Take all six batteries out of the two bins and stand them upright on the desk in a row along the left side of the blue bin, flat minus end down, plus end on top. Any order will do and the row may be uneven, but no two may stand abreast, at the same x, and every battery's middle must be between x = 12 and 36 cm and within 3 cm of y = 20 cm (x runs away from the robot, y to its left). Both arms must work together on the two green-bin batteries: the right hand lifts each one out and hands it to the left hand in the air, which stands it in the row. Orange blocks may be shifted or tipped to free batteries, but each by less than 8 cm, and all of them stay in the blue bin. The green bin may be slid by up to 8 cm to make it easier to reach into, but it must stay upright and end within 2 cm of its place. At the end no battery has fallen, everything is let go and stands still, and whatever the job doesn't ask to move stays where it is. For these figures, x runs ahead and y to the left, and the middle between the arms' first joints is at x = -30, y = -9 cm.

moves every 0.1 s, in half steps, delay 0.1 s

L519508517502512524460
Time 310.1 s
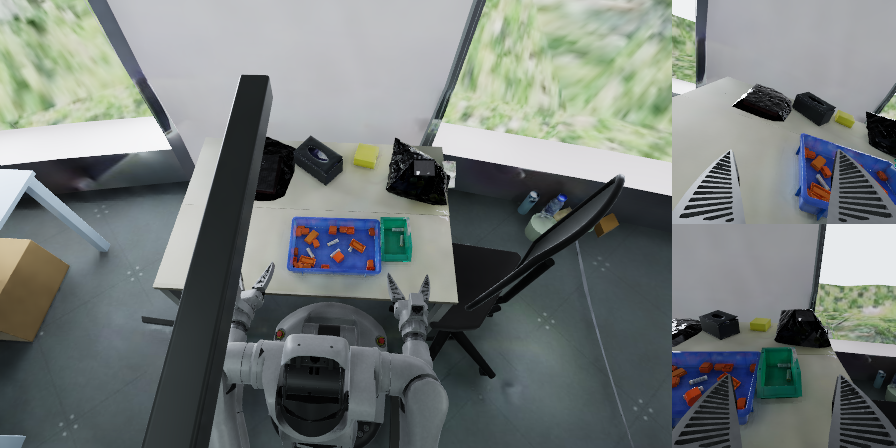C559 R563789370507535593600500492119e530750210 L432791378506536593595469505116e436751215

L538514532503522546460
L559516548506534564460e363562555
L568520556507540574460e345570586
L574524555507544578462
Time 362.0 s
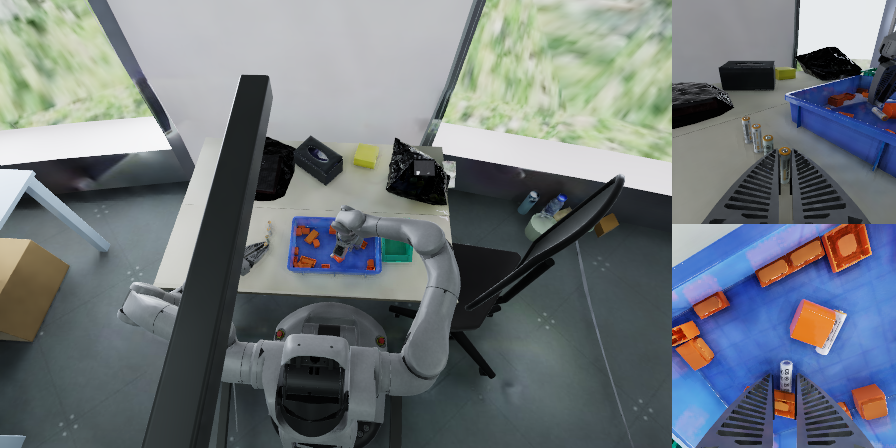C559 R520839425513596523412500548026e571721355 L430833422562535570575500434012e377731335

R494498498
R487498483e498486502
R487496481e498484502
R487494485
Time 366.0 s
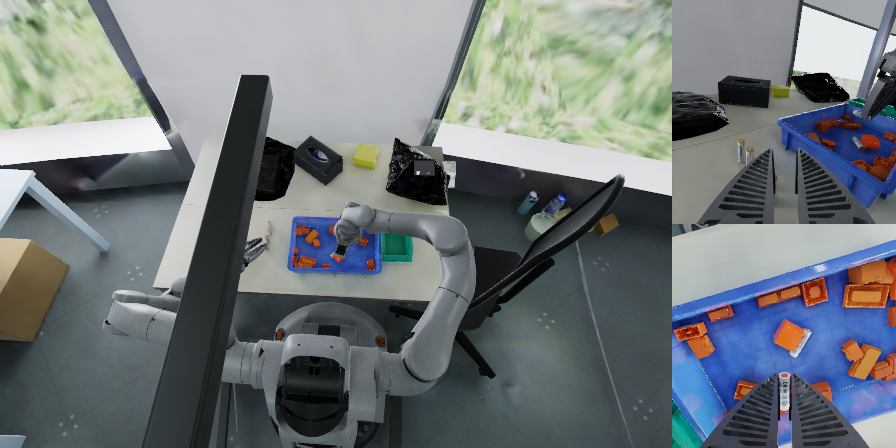C559 R509821420493596528404485526012e582710351 L432818417570525567572484432026e372724328

R416446477542432529490 L603450479473520452500
R416458467554436523490e574528441 L605466475467526462500
R413474464559444514490e555550452 L598464492466526472500
R450496471539470508490 L558480500481516487500
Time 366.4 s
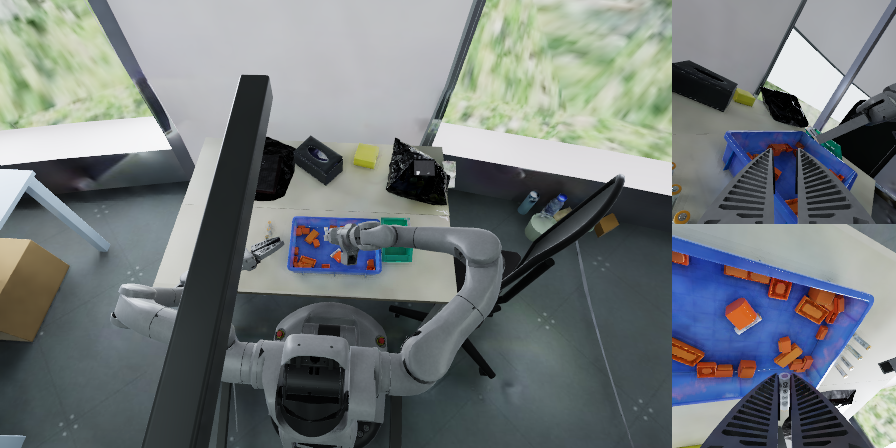C559 R491809418458578547410470469012e596709341 L451809414584513552551449430026e374724333

R448504467536470504490 L554478502481516487500
R459500479534474502490 L536488502485510491500
R452512477536472502490 L528490506490508497500
R443516492552466501490 L524494504490506497500
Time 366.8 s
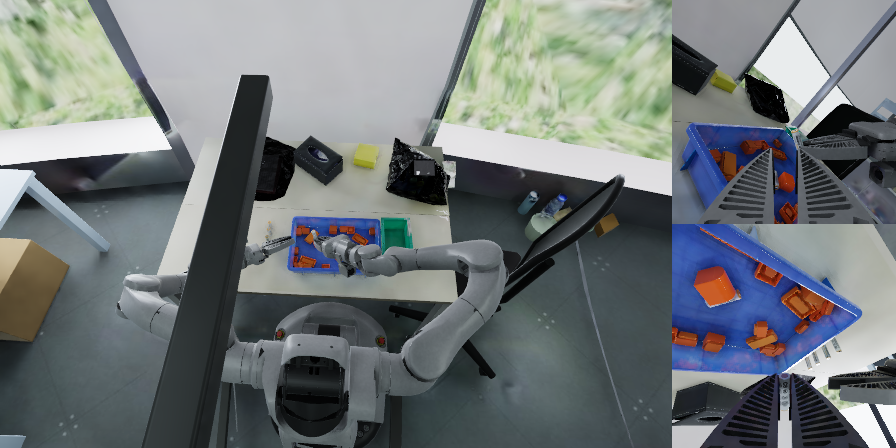C559 R481807414446561557420481443012e600717338 L460806413590512543540437433026e377722337

R455528493540474499490 L516494505494504496500
R476530496524484498490 L506496504
R490518499512492499490e496528496
R500516494e502518494
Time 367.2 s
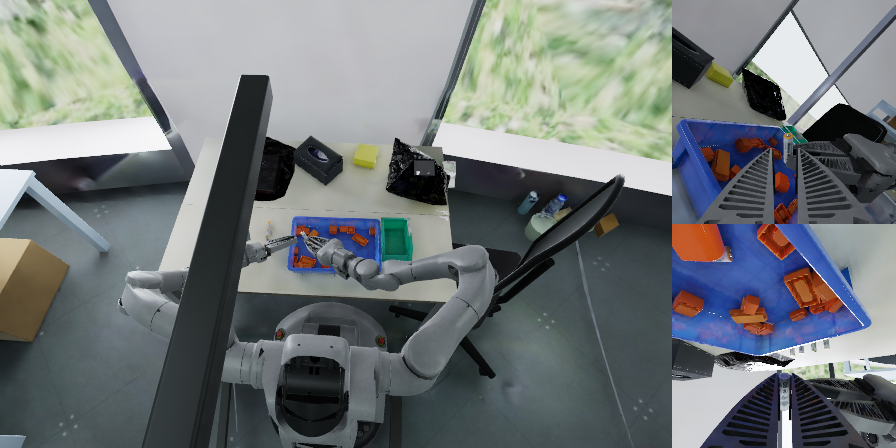C559 R473809414436545562430499428012e598725338 L463805414591512540538434435026e378721339

R502508496
R502506498
R500504498
R500504498
R500504498
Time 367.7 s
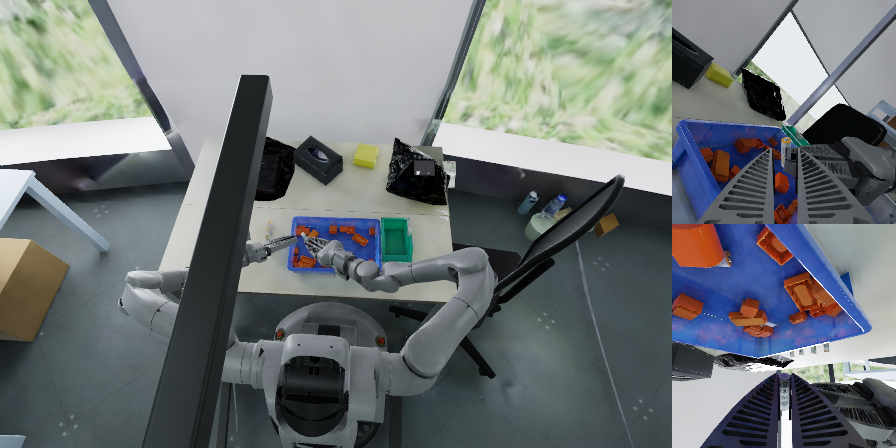C559 R473811414436545562430499428012e598727338 L463805414591512540538434435026e378721339

hold
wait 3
L516500507
L533502512
L537502514
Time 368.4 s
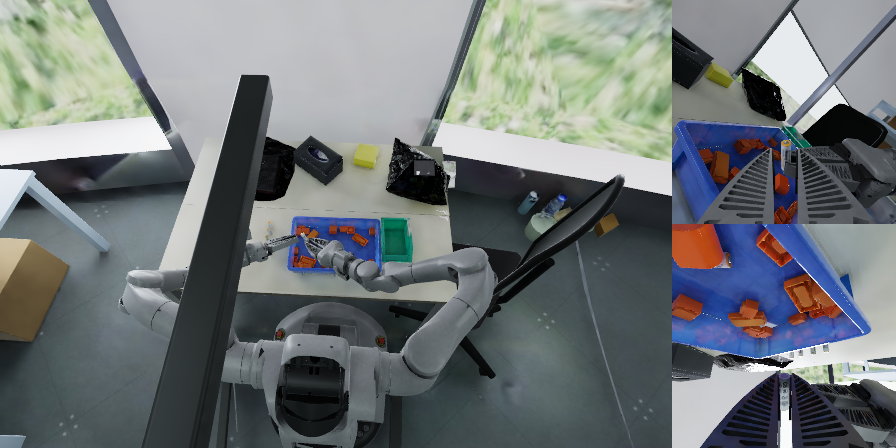C559 R473811414436545562430499428012e598727338 L465805415591512540538434435026e378721340

L535502512
L529502510
L523502509
L512500505502500500473
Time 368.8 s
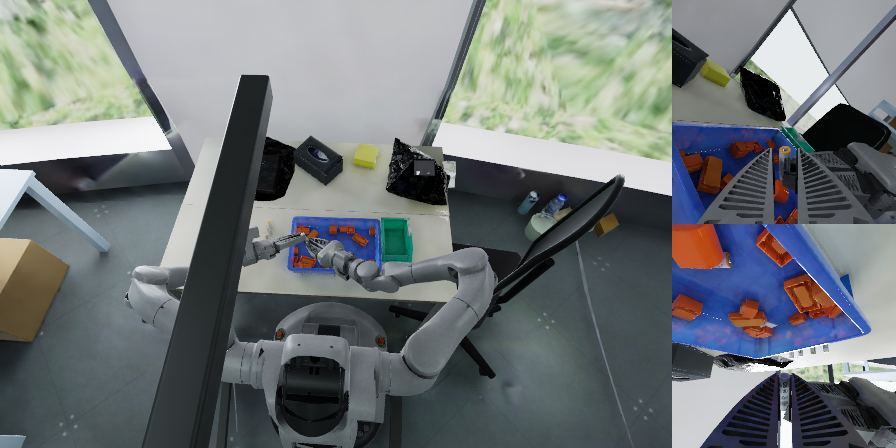C559 R473811414436545562431499428012e598727338 L471806417591512540538434435026e381722342

L504500504502500502473
L500500502500500502488
L500500502500500500488
L500500500500500500488
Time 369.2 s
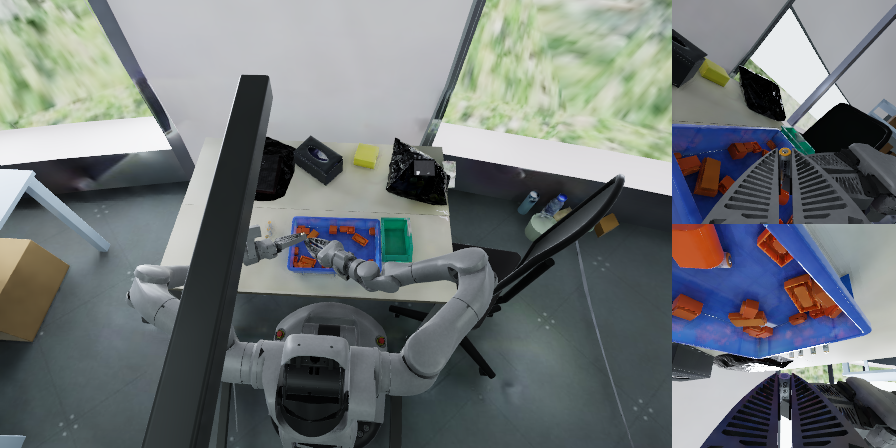C559 R473811414436545562431499428012e598727338 L472806418591513540538434435012e381722343

hold
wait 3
R500500500500500500519
R500500500500500500519
R500500500500500500516
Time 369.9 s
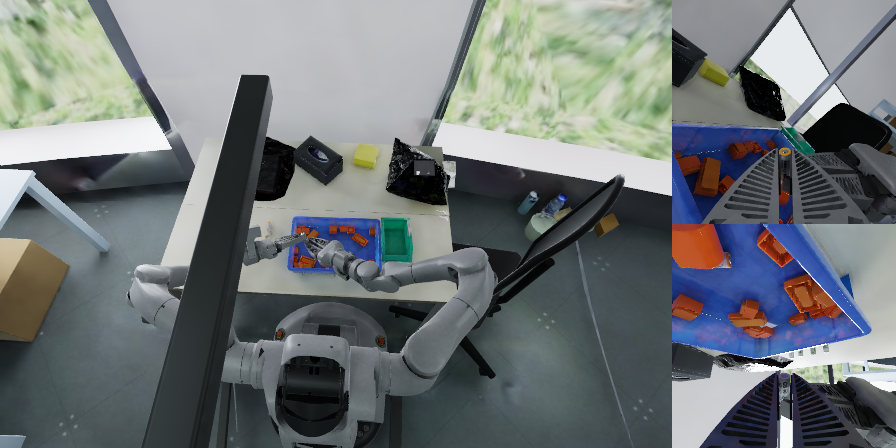C559 R473811414436545562431499428020e598727338 L472806418591513540538434435012e381722343

hold
hold
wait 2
R519490487500502500500
R538480471500504500500
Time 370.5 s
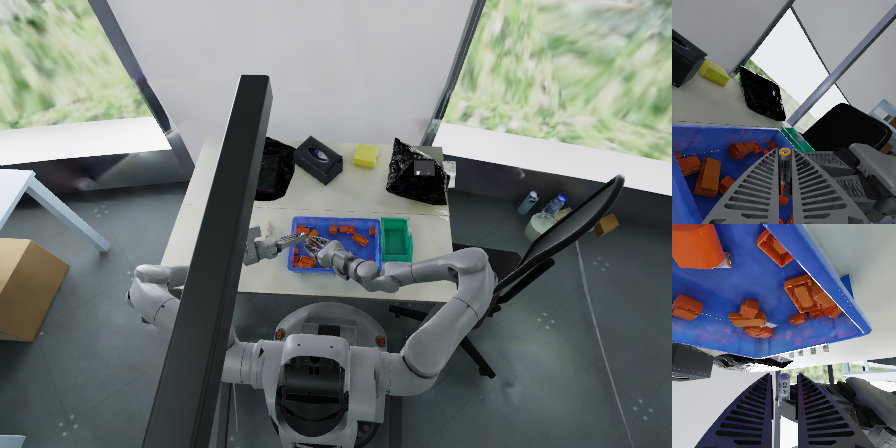C559 R474811413436545562430499428029e599726337 L472806418591513540538434435012e381722343

R573480479500514498500 L460496495515500511490
R596482492500522498500 L417494491530500524490
R617490512500530498500 L383494496538496532490
R630496530500536500500e543508423 L373498496540496533490
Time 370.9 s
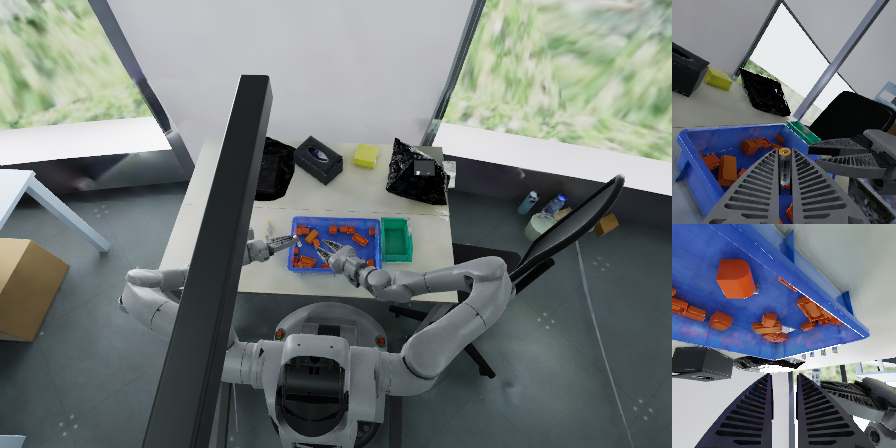C559 R489808410443547568423499436029e607724327 L461807415589518541544449426012e377720338

R629496540500538500500e535516428 L376526498538496534490
R627502538500536500500 L380552502536494536490
R620504534500534500500 L406586496528496534490
R616504533502534500500 L428602495524496532490
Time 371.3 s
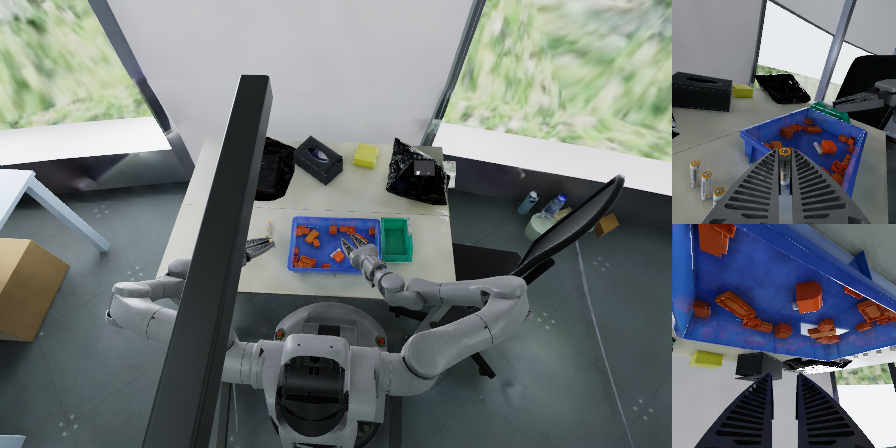C559 R514808417462546580410500457029e613725315 L438814415583528549555483418012e373721332

R586504520500526502500 L461596490516498523490
R559506510500516502500 L483580491509500515490
R532504504500508500500 L496552494505500508490
R514504501 L502530494e510528501
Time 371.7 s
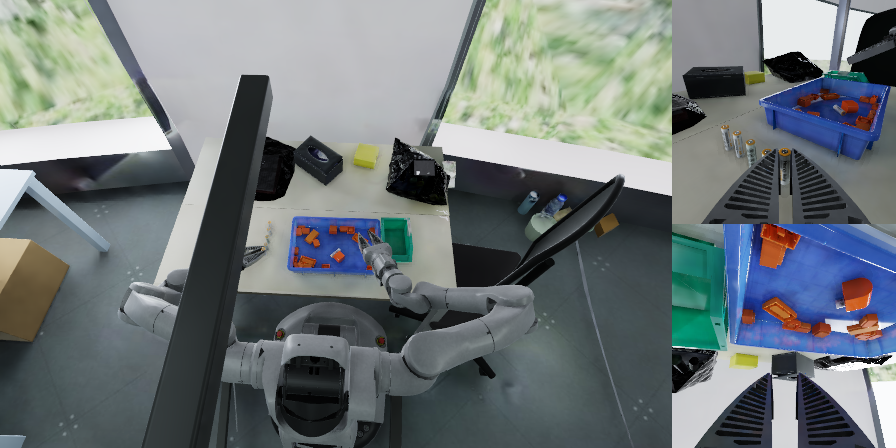C559 R529808421474545585404499471029e615726310 L430830414577534554557500418012e378732335

R504502500 L500516500
L500514496
L500506498
hold
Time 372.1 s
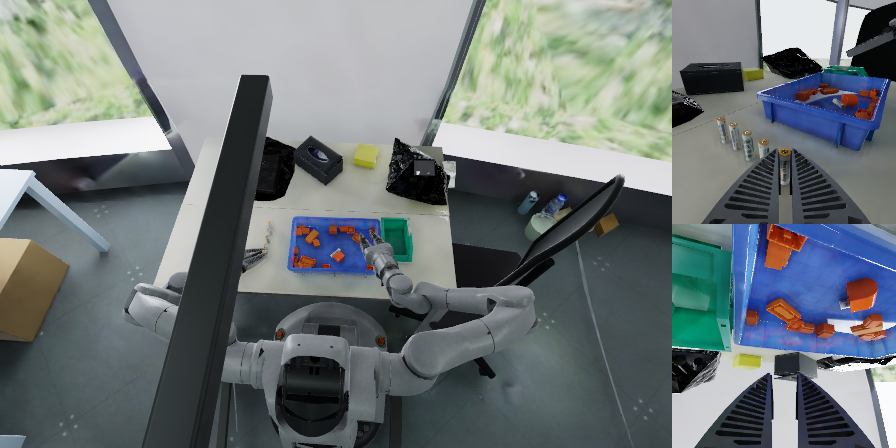C559 R530808421475545586404499472029e615726309 L430833413577534554557501418012e379735336

hold
hold
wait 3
L500500500498500500518
L500500500498500500518
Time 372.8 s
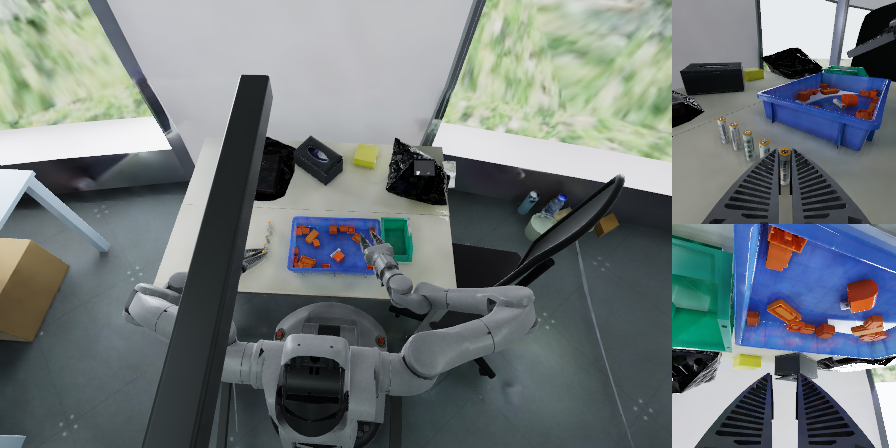C559 R530808421475545586404499472029e615726309 L430833414577534554557501418013e379735336

L500500500500500500516
L500502498500500500506
hold
hold
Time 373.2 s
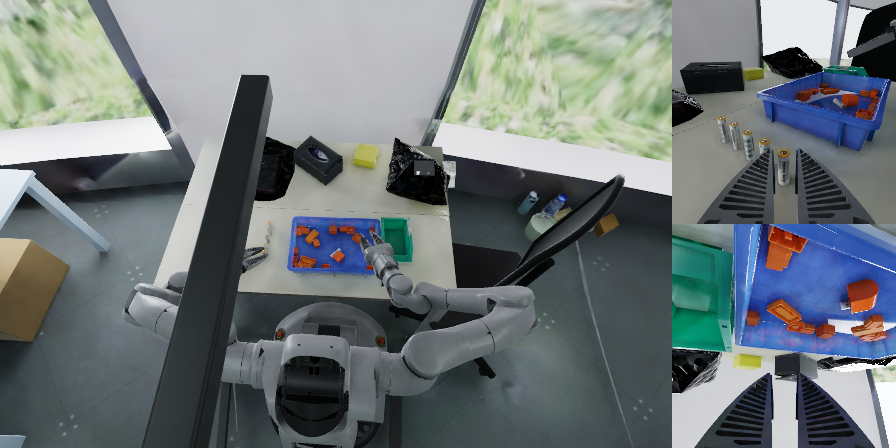C559 R530808421475545586404499472029e615726309 L430833414577535554557500418026e379735335

hold
L489482491502502502500
L477464483506506504500
L485434489521520515500
L502416494534532524500
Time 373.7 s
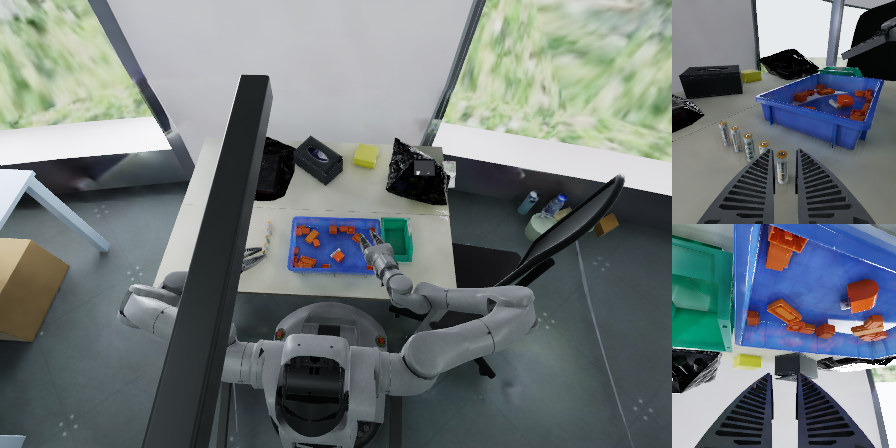C559 R530808421475545586404499472029e615726309 L428829410578535551553505415026e377731334

L529398520550540531500
L552400529559548538500
L571408537563550540500
L583420541565548538500
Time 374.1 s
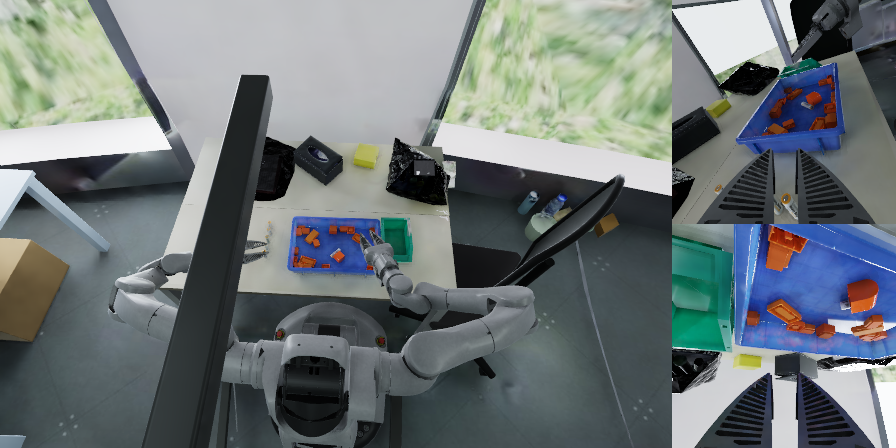C559 R530808421475545586404499472029e615726309 L436814409583541537517543412026e374718334

L595438536567548542500
L602450529569550544500
L606460525573552547500
L605470519571552549500
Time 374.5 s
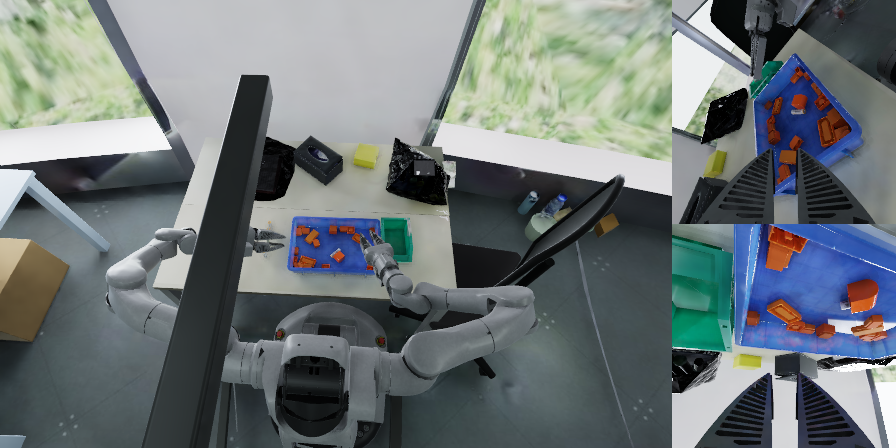C559 R530808421475545586404499472029e615726309 L454806413580553527470575442026e374706335

L597484508561546546500e497468492
L590496498555544547500e506478504
L583524481549548551500
L585532474550552555500
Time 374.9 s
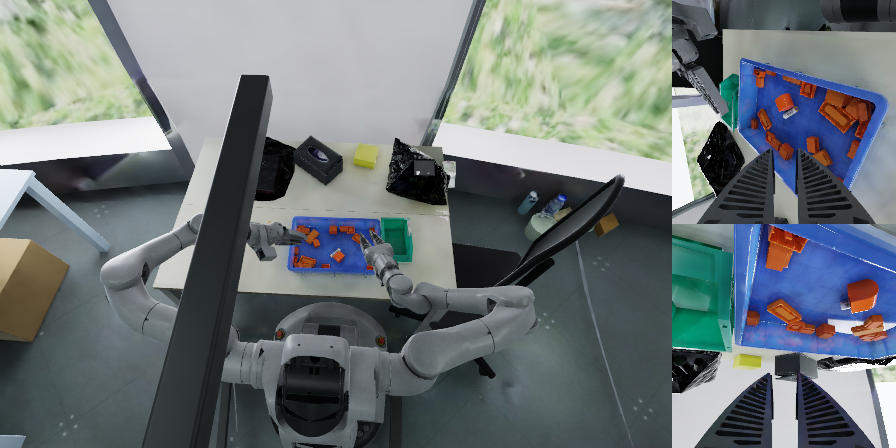C559 R530808421475545586404499472029e615726309 L472807412567569527430571493026e376698336

L577540475544556557500
L572546471538560560500
L561556478530560558500
L555560478524560555500e626488586
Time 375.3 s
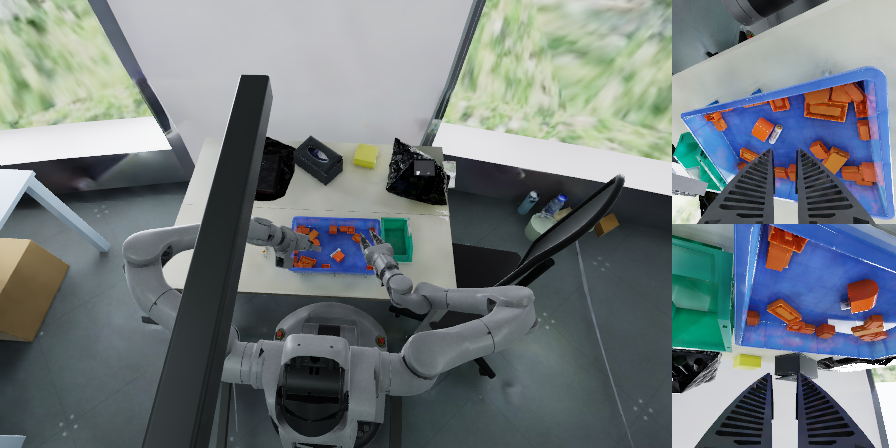C559 R530808421475545586404499472029e615726309 L485817408544586527414531542026e389693349

L537564490515550545500e617504567
L529568490506540536500
L518550499503522522500
L514530501501510508500
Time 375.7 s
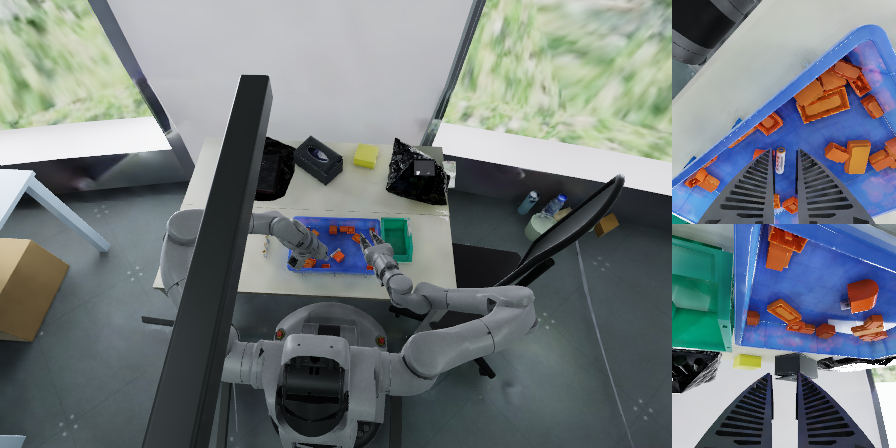C559 R530808421475545586404499472029e615726309 L491829406526593525427502568026e410692361

L506516502
L502506498
hold
hold
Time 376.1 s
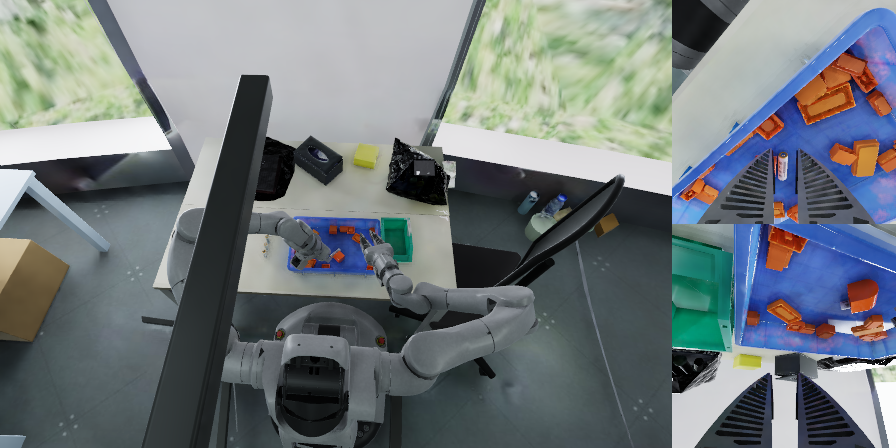C559 R530808421475545586404499472029e615726309 L492831407524594524429500570026e415694363

hold
L506512502500502500500
L510524507500504500500
L513530509
L510530507
L517520513
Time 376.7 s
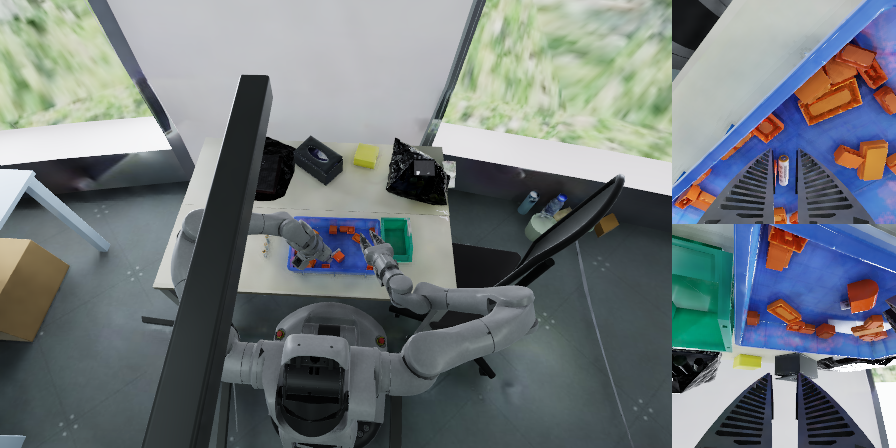C559 R530808421475545586404499472029e615726309 L494836408525594524430500572026e418696364

L521510521
L526502522
L521502517
L517502511
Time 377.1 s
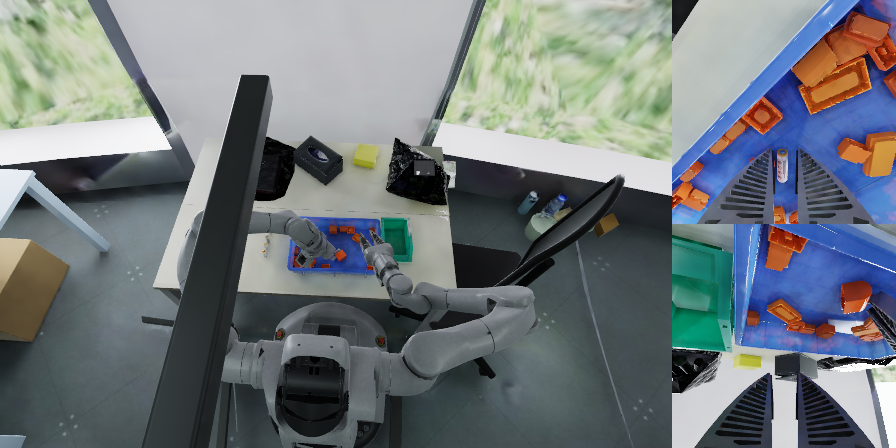C559 R530808421475545586404499472029e615726309 L497838412525594524430500572026e422698366

L514500507
L512500507
L512500507
L508500503
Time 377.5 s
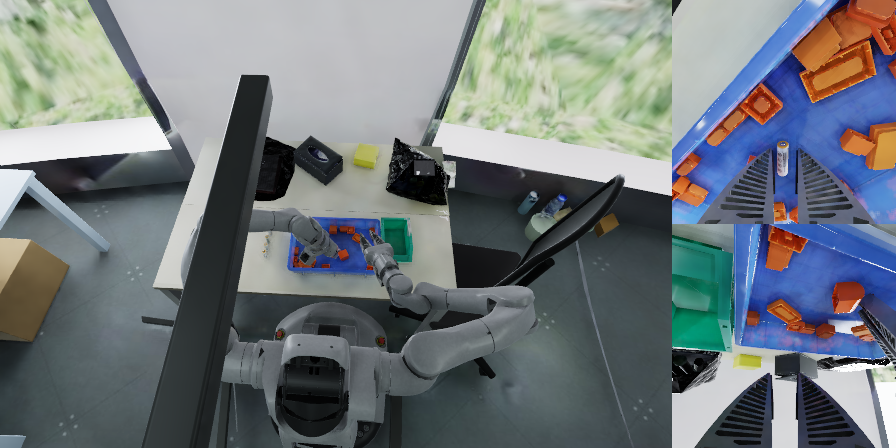C559 R530808421475545586404499472029e615726309 L500838414525594524430500572026e425699366

L506504500
L504510498
L504510500
L504504502
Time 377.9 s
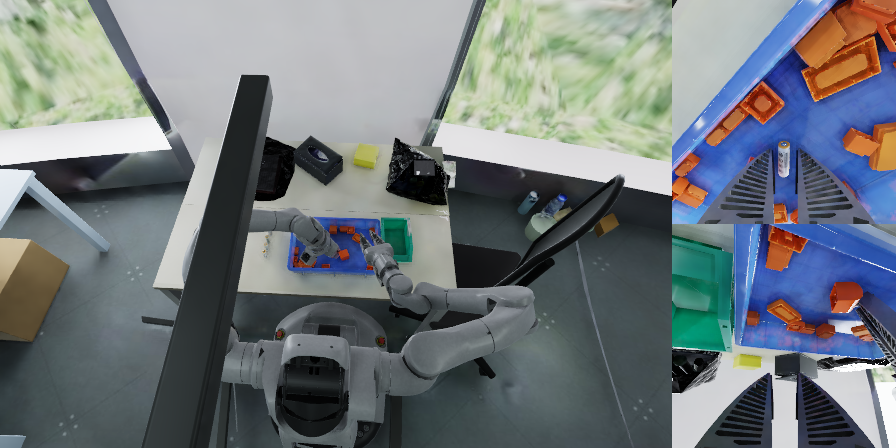C559 R530808421475545586404499472029e615726309 L500839414525594524430500572026e426700366

hold
hold
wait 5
L500500500500500500473
L500500500500500500473
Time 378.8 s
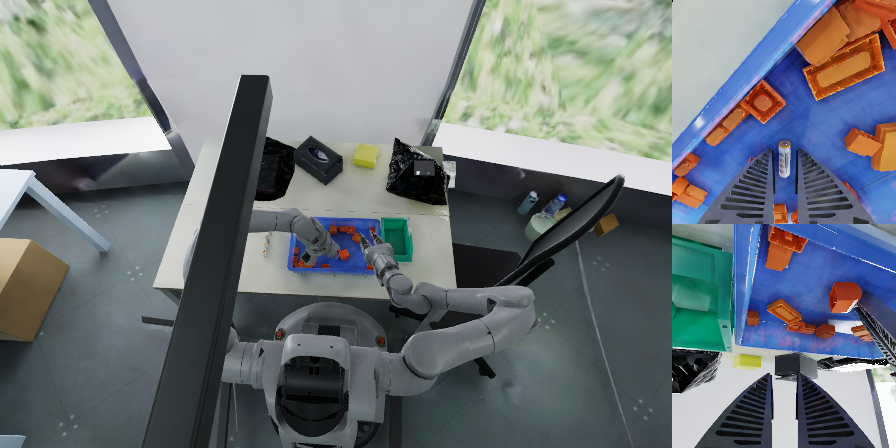C559 R530808421475545586404499472029e615726309 L501839414525594524430500572019e426700366

L500500500500500500488
L500500500500500500489
L500500500500500500489
L494476494
L487452487
L481440487
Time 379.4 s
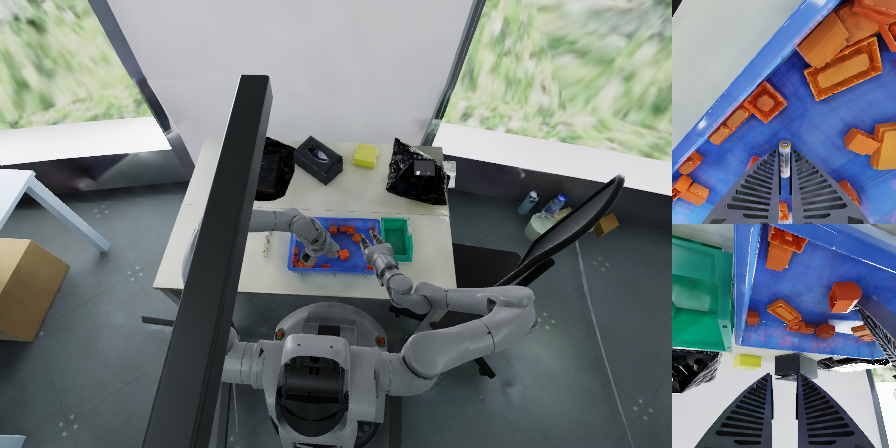C559 R530808421475545586404499472029e615726309 L500837413525594524430500572011e425698366

L483442491
L490464497
L496484500
L498496498
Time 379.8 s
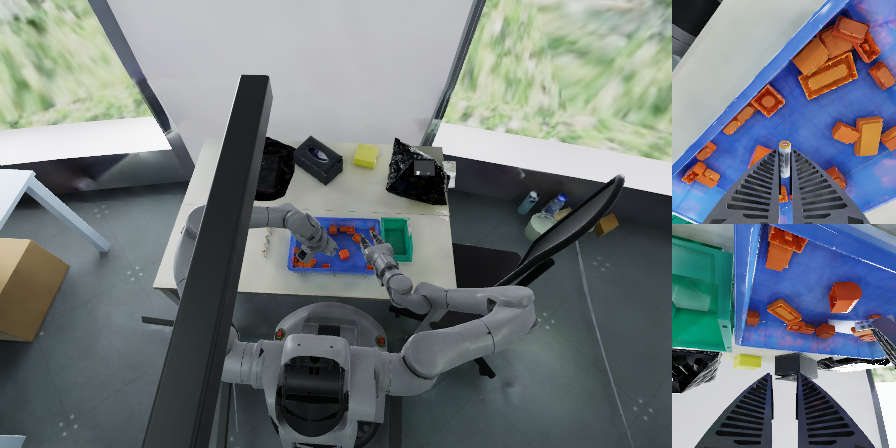C559 R530808421475545586404499472029e615726309 L498829412525594524430500572011e420692364

L498498498
hold
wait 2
L492474503491480481490
L485448509481460461490
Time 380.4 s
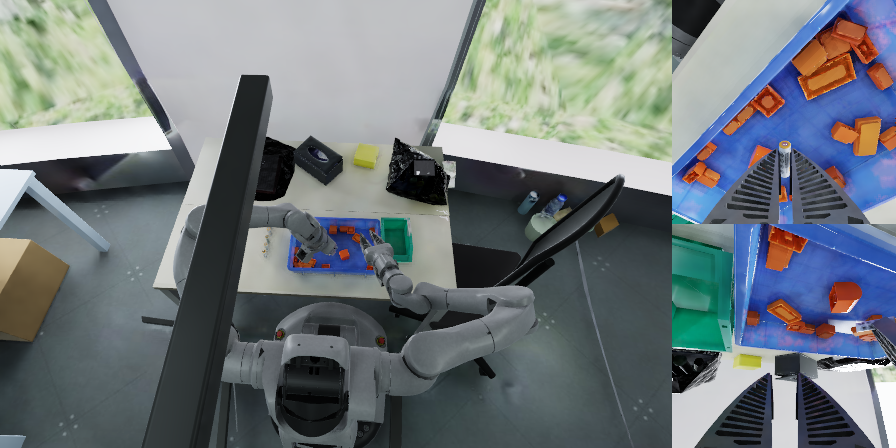C559 R530808421475545586404499472029e615726309 L498827411527594523429503570011e418692363

L466434528473446448490
L450432535466440442490
L431442545460436442490
L421454547454436445490
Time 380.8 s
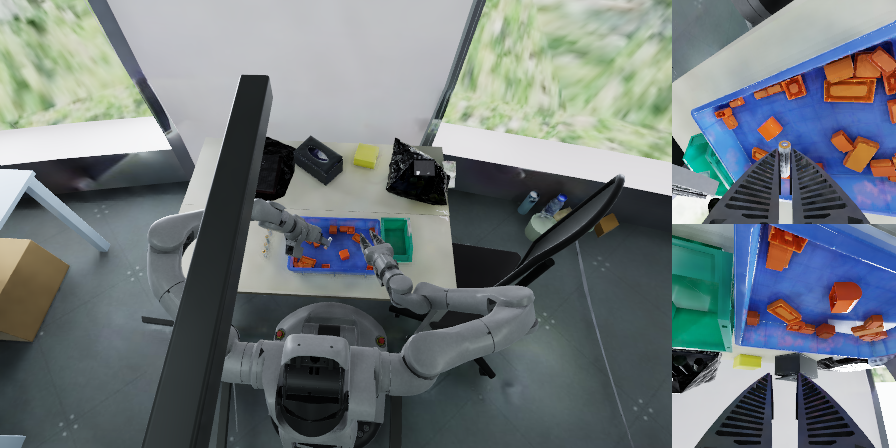C559 R530808421475545586404499472029e615726309 L492814415552583518418544535011e397695355

L405466542446438445490
L396474539440438446490e463558478
L389488525437440452490e477564487
L386506509437446456490
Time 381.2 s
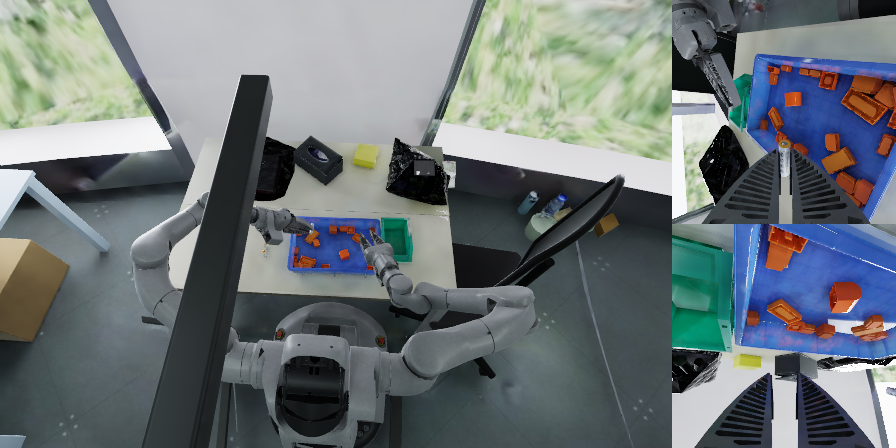C559 R530808421475545586404499472029e615726309 L476803424576563517441577476011e386703349

L387516495439450462490
L391520485440450464490
L394528467440448466490
L389540451438446466490
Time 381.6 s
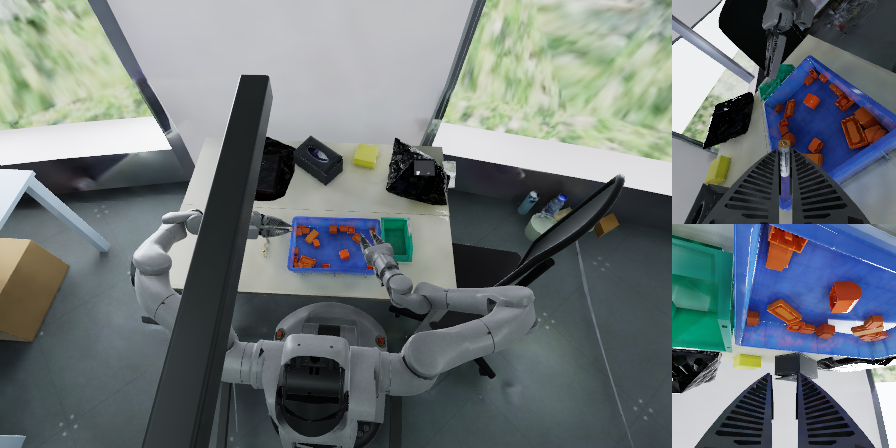C559 R530808421475545586404499472029e615726309 L455803424585547524483567428011e383714346

L396560435438444466490e436534414
L405574426440442466490e438528406
L419604421442442466490
L435620426446444467490
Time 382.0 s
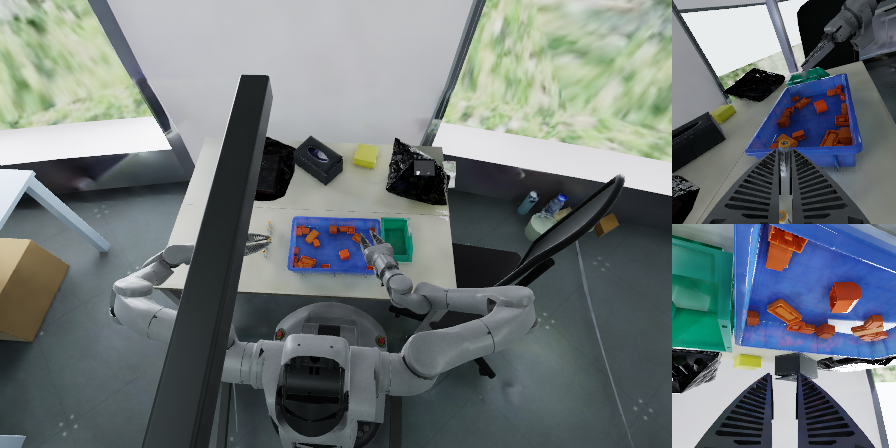C559 R530808421475545586404499472029e615726309 L436812413584537541531530410011e373721332

L462610446460460475490
L481598461475474484490
L498568474488490493490
L503544482494498498490
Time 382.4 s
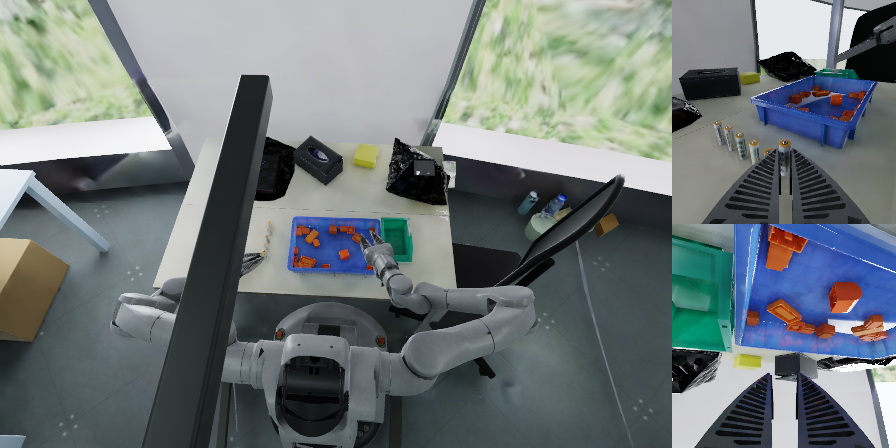C559 R530808421475545586404499472029e615726309 L428830406577534554557502418011e373731328

L502522494
L500514494
L500508496
L500504498
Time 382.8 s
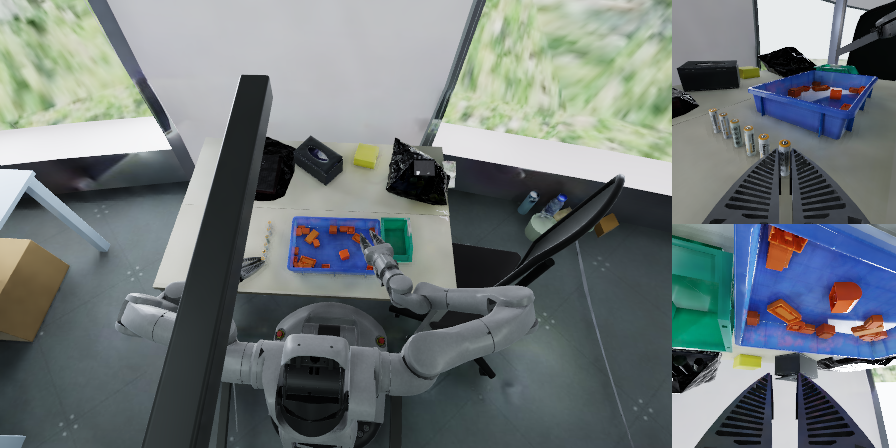C559 R530808421475545586404499472029e615726309 L428834404577534554557500418011e375735329

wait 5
L500502498500500500519
L500502498500500500519
L500500500500500500517
L500500502500500500506
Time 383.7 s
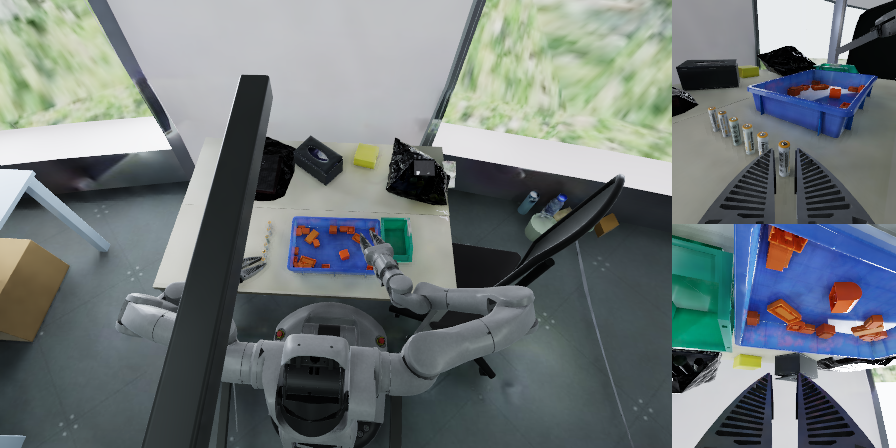C559 R530808421475545586404499472029e615726309 L428835404577535554557500418025e375735329

hold
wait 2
L487488491
L475476482
L462472472
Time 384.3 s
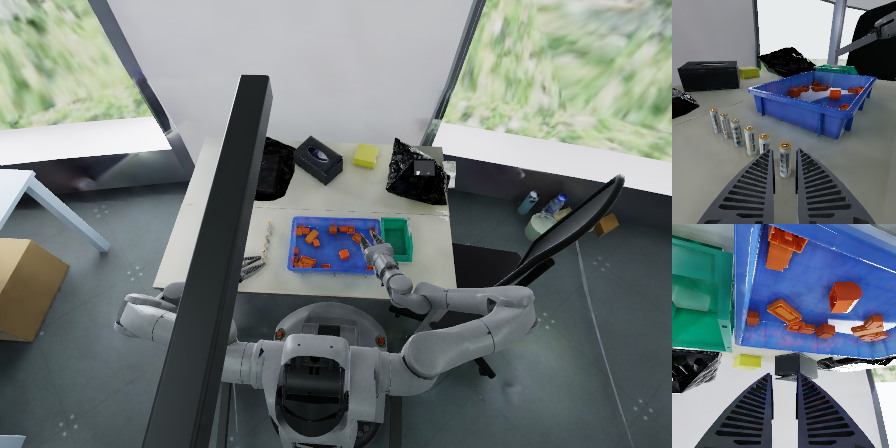C559 R530808421475545586404499472029e615726309 L427833403577534554557501418027e374734328

L456474469
L464482474
L475488482
L487492491
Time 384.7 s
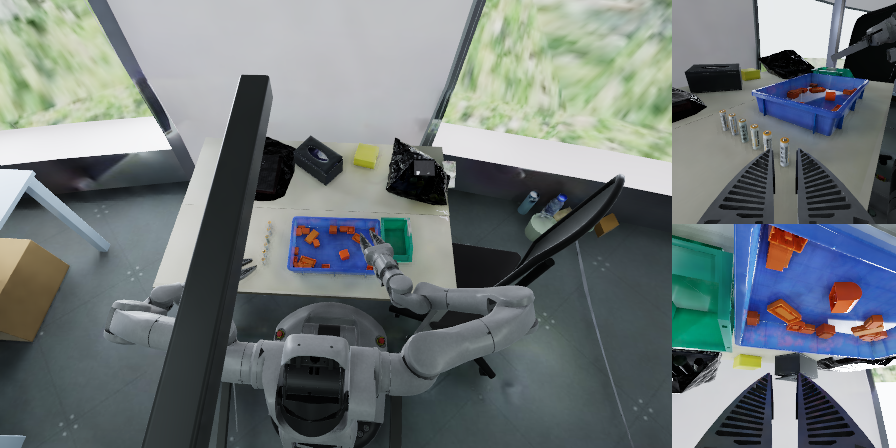C559 R530808421475545586404499472029e615726309 L420829398577535554557500418027e370730324

L496498496
hold
hold
hold
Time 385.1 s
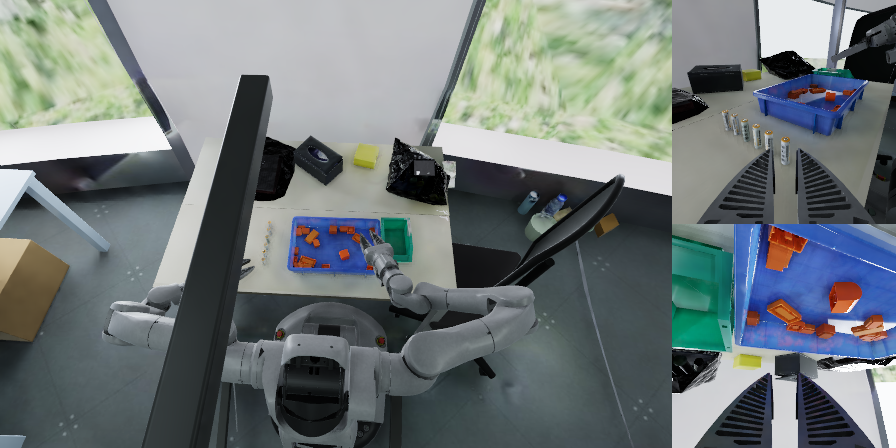C559 R530808421475545586404499472029e615726309 L418828398577535554557500418027e370730323

hold
hold
hold
hold
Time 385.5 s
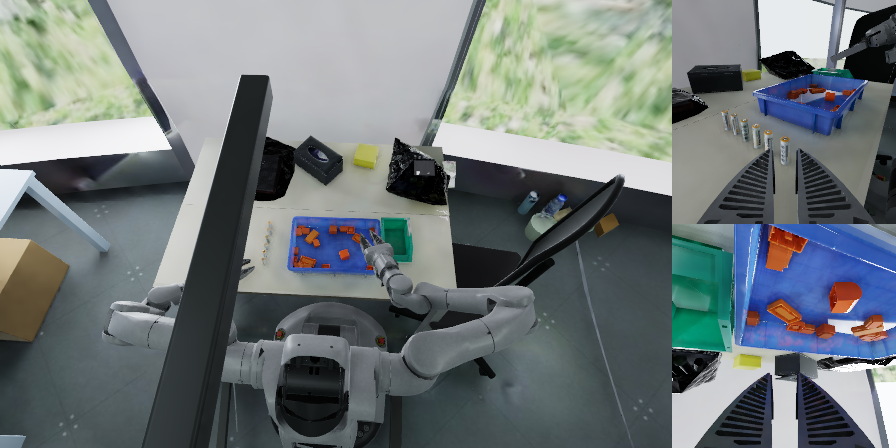C559 R530808421475545586404499472029e615726309 L418828398577535554557500418027e370730323

hold
hold
hold
hold
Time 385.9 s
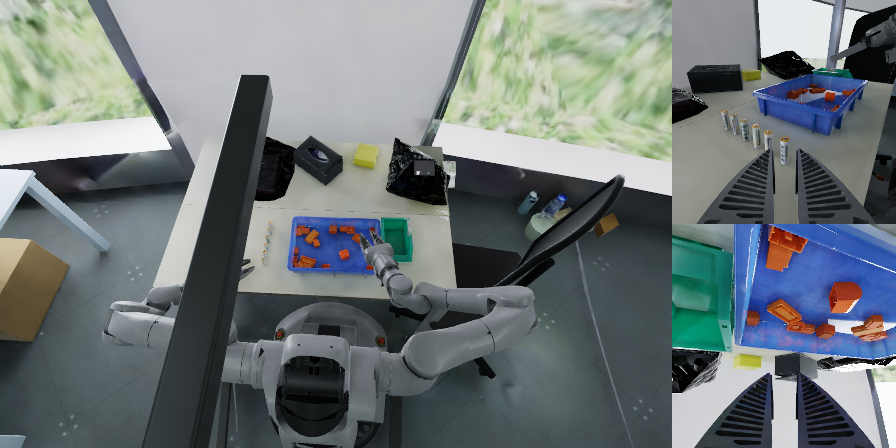C559 R530808421475545586404499472029e615726309 L418828398577535554557500418027e370730323

hold
hold
hold
hold
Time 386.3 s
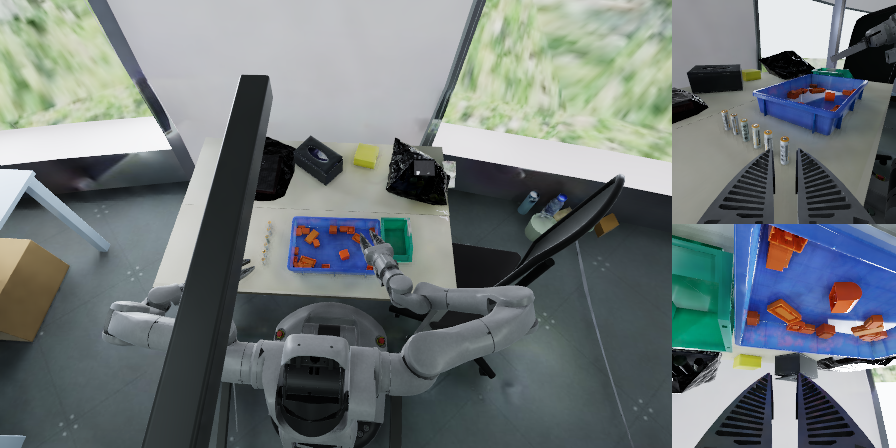C559 R530808421475545586404499472029e615726309 L418828398577535554557500418027e370730323

done
